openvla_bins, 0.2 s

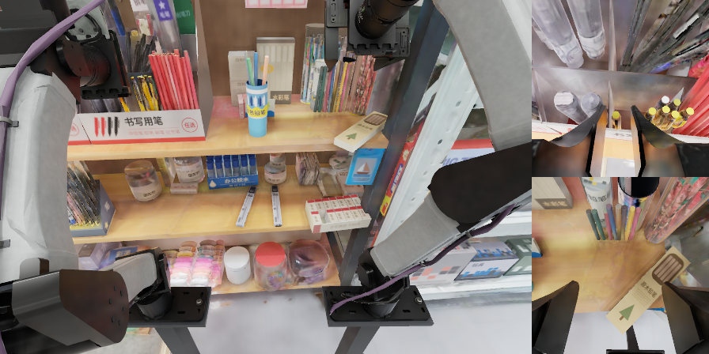R 171 -223 498, 0 -10 100, 100 -2 0, 87. L -282 -174 489, -15 -38 91, 99 -10 13, 25. Camera 561, -1 -78 -63

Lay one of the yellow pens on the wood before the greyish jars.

128 128 128 128 128 128 255 129 131 129 125 129 129 70
